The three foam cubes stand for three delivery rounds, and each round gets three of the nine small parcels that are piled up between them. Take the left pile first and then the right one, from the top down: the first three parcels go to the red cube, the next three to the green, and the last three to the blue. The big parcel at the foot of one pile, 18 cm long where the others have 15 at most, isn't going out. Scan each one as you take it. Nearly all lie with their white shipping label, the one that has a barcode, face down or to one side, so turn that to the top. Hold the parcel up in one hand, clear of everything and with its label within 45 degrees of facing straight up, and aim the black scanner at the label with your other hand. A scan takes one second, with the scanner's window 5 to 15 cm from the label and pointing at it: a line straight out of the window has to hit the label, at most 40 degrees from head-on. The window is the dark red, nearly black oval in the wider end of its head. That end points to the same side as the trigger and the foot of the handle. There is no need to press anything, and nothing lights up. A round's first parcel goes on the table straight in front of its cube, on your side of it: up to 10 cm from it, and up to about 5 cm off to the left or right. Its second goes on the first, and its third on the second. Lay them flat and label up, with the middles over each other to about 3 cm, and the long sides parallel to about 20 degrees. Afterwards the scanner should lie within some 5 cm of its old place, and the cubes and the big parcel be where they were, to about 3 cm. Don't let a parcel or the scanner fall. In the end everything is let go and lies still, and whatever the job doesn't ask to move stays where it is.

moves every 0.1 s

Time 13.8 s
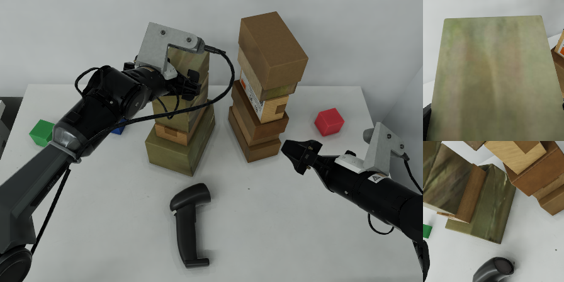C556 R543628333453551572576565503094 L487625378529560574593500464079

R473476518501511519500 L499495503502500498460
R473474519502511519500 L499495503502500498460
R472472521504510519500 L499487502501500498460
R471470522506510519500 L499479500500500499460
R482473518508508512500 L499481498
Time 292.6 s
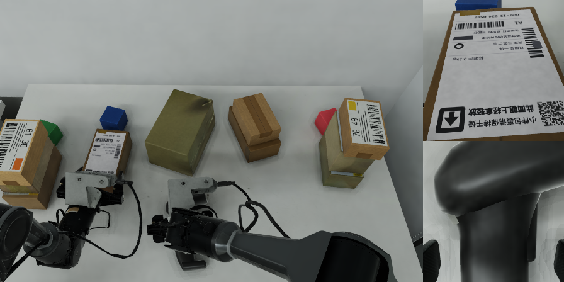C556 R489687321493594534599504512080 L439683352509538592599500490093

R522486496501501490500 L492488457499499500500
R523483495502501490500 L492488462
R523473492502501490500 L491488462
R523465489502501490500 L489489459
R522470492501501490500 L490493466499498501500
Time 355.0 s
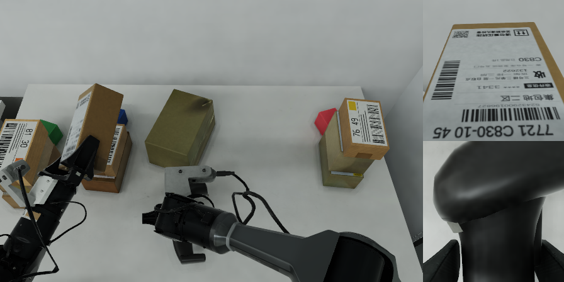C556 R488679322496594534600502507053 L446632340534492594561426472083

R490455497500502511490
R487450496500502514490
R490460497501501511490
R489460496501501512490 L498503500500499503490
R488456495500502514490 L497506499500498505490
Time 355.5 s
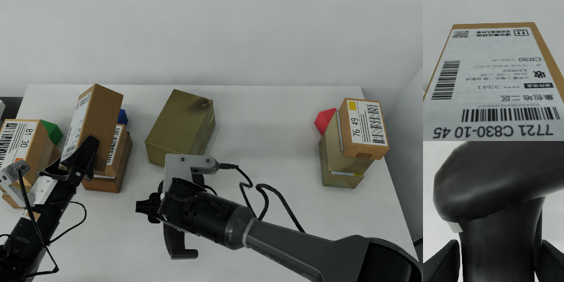C556 R485665321485593533599515502053 L446632340533492594561426472083

R486449494500502517490 L495508499501497508490
R485445492500502519490 L493511499502497511490
R485444491500501520490 L490511499502496513490
R485444490500501520490 L490511498503496515490
R488458493501501515490 L494507498502497511490
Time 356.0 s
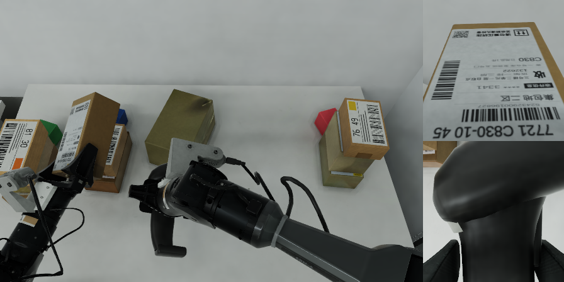C556 R481648319468589531594535497053 L443637339531496595573437474083

R489457492500500515490 L499507496502499512490
R488454490500500517490 L502508495503500513490
R487446488499501520490 L503510493503500515490
R486441486499500521490 L510508490504502515490
R487440485499500522490 L516506488504505515490
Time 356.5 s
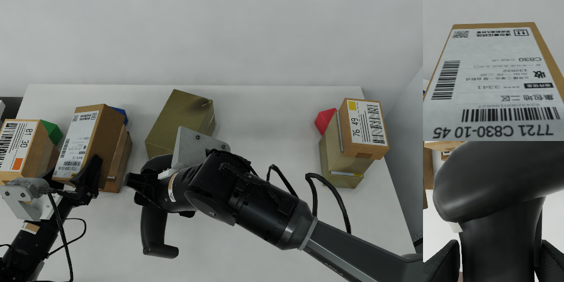C556 R479634315455584529587549494053 L444641337532499595583452471083

R488441485499500522490 L520504486505506514490
R488441485498501523490 L525500482506508512490
R489439485498501523490 L529499479506510511490
R489440485498501523490 L529497479506510509490
R490439484498500524490 L531496479506511509490
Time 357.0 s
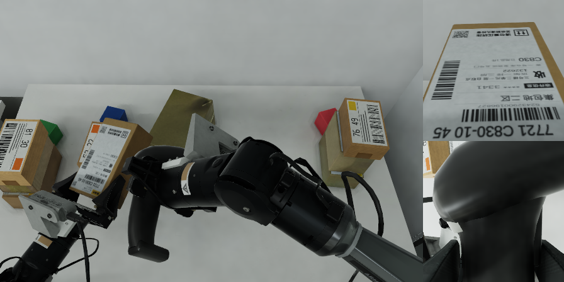C556 R478617310439575527575565489053 L456641329546499589584468456083

R491438484498500524490 L532496479506511508490
R491439485498500524490 L531496480506511508490
R491442485498500523490 L533493482507511507490
R492445485498500522490 L536490485507511507490
R493447486498499521490 L537487487508510506490
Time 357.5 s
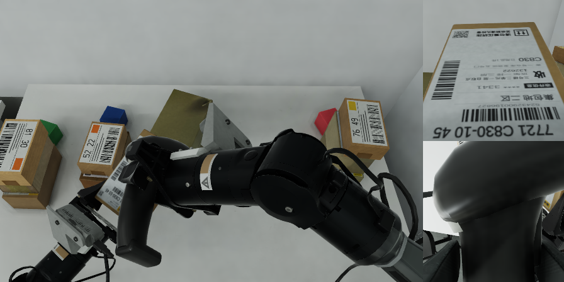C556 R478602305427564525562577484053 L470639321562497578577481439083

R492457490499499517490 L539483492508508504490
R492467493501499514490 L538482496507507502490
R491475496501499512490 L535484499506505501490
R491477497501499511490 L529485500505504501490
R490478497501499510490 L525487499504504501490
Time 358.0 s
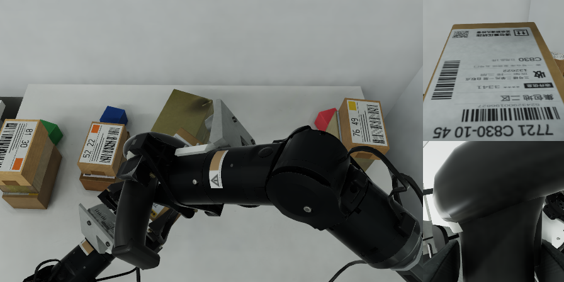C556 R479598303424560524557580482053 L484634320569493572571490431083

R490479498502499510490 L521488498504503500490
R491480498502500509490 L519491497503503500490
R493484499502500508490 L516492497503502500490
R495488499501500505490 L513491497503502500490
R497493499 L512490497503502499490
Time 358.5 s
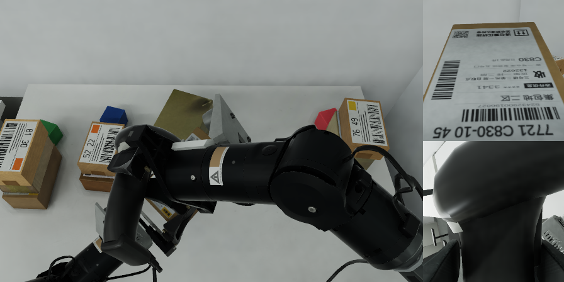C556 R477593303419554525551584483053 L490633319571492570569493428083

R499498499 L512490497503502499490
L512490497503502499490
L510489497503502499490
L508489497503502499490
L505491497502502499490
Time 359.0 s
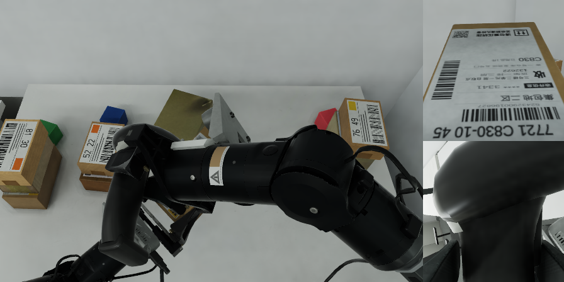C556 R476592303419553525550585484053 L493632319572492569568494427083

L504492498
L504493498
L504493498
L503494498
L502496497
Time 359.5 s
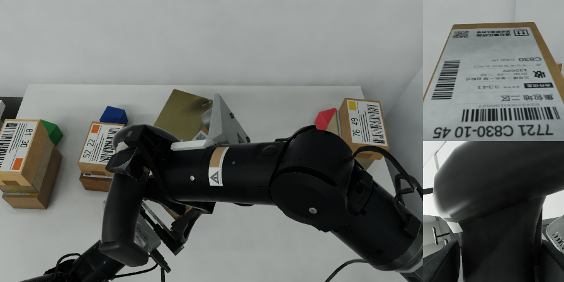C556 R476592303419553525551585483053 L493631319572491569568494427083

L502497497
L501497498
L500498499
L500498499
hold
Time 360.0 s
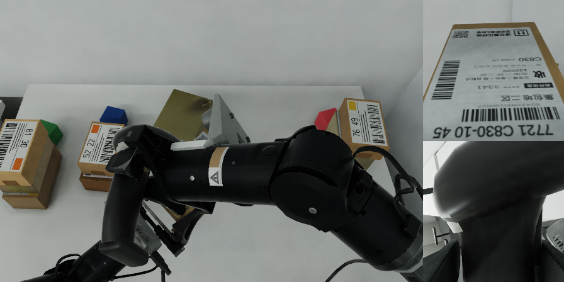C556 R476592303419553525551585483053 L494630318573490567567494426083

hold
hold
hold
R512506502502500496490 L491499508499495500490
R525512503503501493490 L482497515498491501490
R537517504504502490490 L470499521497487502490
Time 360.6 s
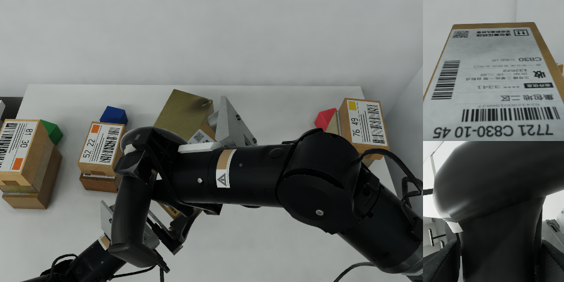C556 R480594303421555526553583484053 L491629320571491570570494429083

R543520504503502488490 L463503525495484503490
R542520504503502488490 L462506523494485503490
R536527508503502486490 L460511520493485503490
R530533511503502484490 L457515518493485504490
R526537513502502483490 L456518516492485504490
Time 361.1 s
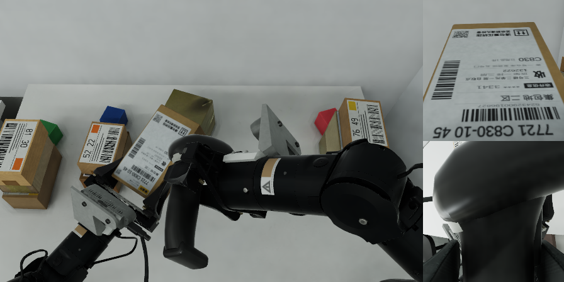C556 R494602305429564530563576485053 L476629328555497583583493445083

R521542517502502482490 L457520515492486505490
R516545520502501481490 L459520514491486505490
R514547522502501480490 L459521514491486505490
R510536518501501484490 L471518509493490504490
R507540519501500484490 L472518513493490503490
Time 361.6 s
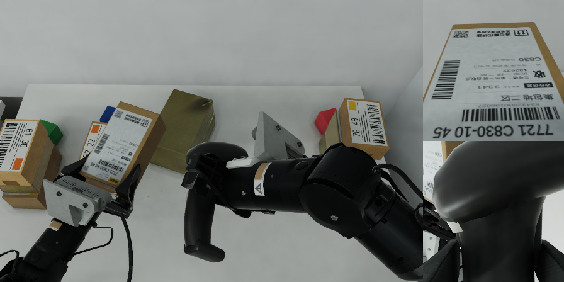C556 R499615310442575533576564487053 L461633333540506592592493461083

R505544520501500482490 L471518519492488504490
R505550522502499480490 L467519524491486504490
R505553522502498479490 L471519530492487505490
R505554520502497478490 L473520535492488506490
R506552518502496478490 L476519537493489506490
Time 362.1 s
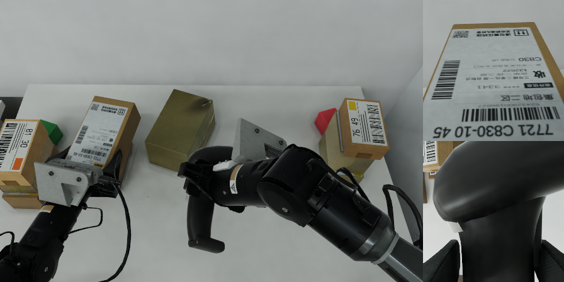C556 R499631317457584534587549489053 L450639343523516596597495478083

R506552516502495477490 L477520535494490505490
R506552514502495477490 L478520533495491505490
R507550512502495477490 L479519530496492505490
R506550509502494477490 L483519523497494504490
R505550507502494477490 L487520516499496502490
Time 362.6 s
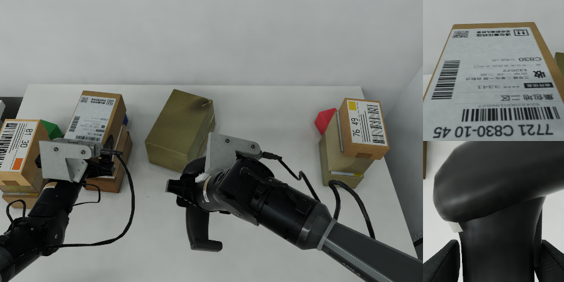C556 R497649321474591534596528498053 L442647354511525596599499489083

R505547506502494478490 L490520511499497501490
R504546504502495478490 L494519507
R503546502502494478490 L496519503
R504543501503495478490 L497518500
R506543501503496480490 L497518498
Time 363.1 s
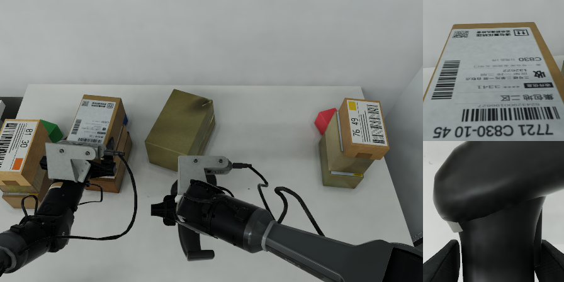C556 R491668321489594533599510507053 L441653357509525596600500491083

R509543503503497482490 L497517498
R513531504503498486490 L497513498
R518528504503499488490 L497512497
R520526504502500489490 L498512497
R520525503502501489490 L498511497
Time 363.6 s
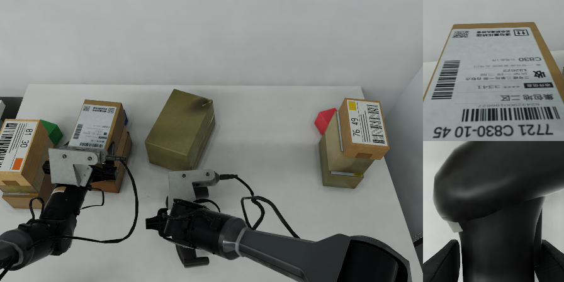C556 R489679321492594534599505511053 L440657357509525596600500491083

R521523503502501489490 L498508497
R522518503502501489490 L498506497499500500514
R522515503502500489490 L499506497499500500512
R522510502502500489490 L498506496499500500510
R522507502502501489490 L498507494
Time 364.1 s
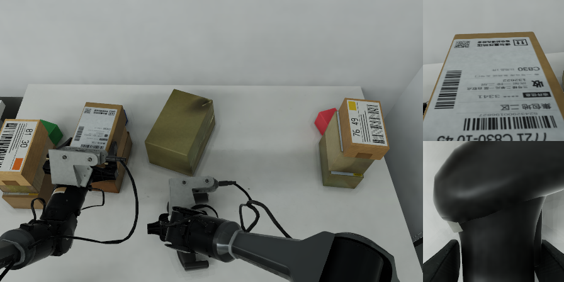C556 R489686321492594534599504511053 L440657357509523597600500491093

R522505502502501489528 L497507485497500500500
R523505502501501489528 L495506476496500500500
R523503502501500489523 L494504464496500500500
R524502501501501488505 L494505456495500501500
R525502500501501488500 L495509464495499501500
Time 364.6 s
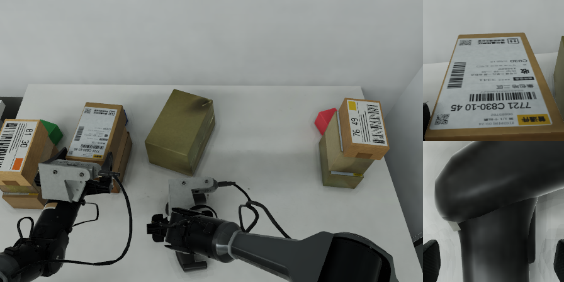C556 R488687321492593535599505510080 L440654348510522597599499490093

R525494497501501488500 L494510463494499501500
R525487495500501488500 L494509460494500501500
R526476491501501488500 L500500470494501501500
R526467488501501489500 L507493484494503502500
R527462485501501489500 L501486497494500502500
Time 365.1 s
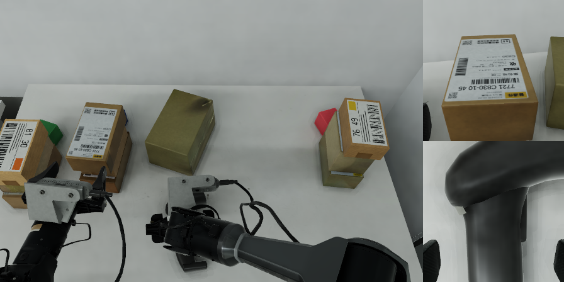C556 R489681319493593535599504511080 L440648337511521597599500489093

R528461484500501489500 L493480504495497501500
R531472490500501490500 L492491503495498501500
R534484496500502491500 L494504501494499501500
R535494501500502491500 L498513499494500501500
R536500503500502490500 L501514499494501502500
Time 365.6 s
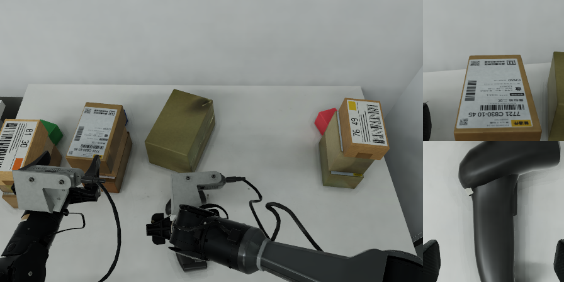C556 R491669314489593535599507512080 L438640338509521597600499491093

R535501504500502490500 L500513500495501502500
R533500504500502491500 L500513500495500501500
R532501503500502491500 L500511500496500501500
R529502503500502491500 L501510500497500501500
R526504502500501490500 L500508500
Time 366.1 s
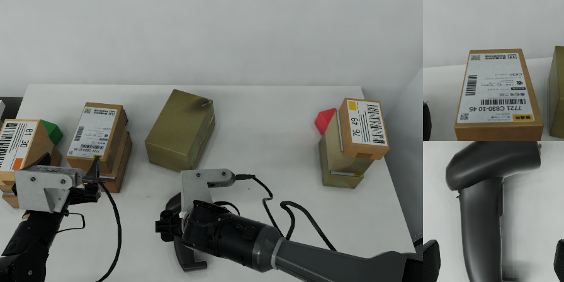C556 R495667315488593534599509511080 L438642338508524597600500491093

R524505502500501490500 L500507500
R524505502500501490500 L500505500
R524505501500502490500 L500504499
R524505501500502489500 L500502499
R522504501500502490500
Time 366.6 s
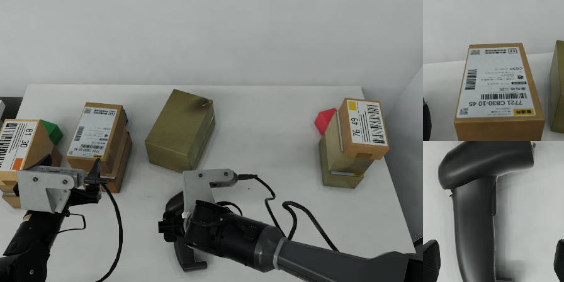C556 R497668315490593534599506511080 L438643338508526596600500492093

R518503501500501492500
R512502501500501494500
R507501500500501497500
R503501500
hold
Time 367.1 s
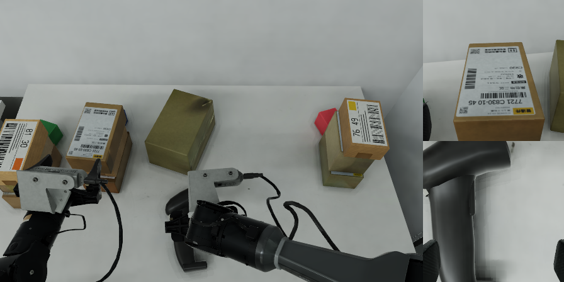C556 R500668315496594535599501510080 L438643338508526596600500492093

hold
hold
hold
hold
hold
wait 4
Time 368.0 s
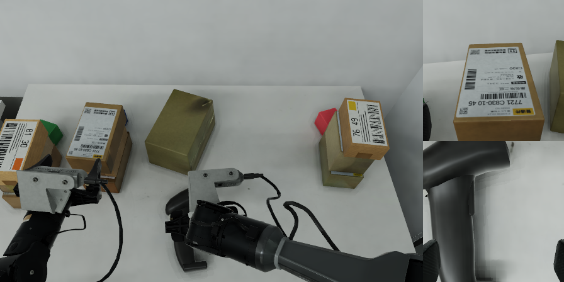C556 R500668315496594535600501510080 L438643338508525596600500492093

hold
hold
hold
hold
hold
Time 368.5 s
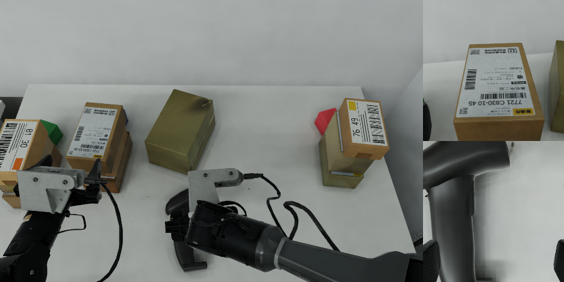C556 R500668315496594535600501510080 L438643338508525596600500492093

done
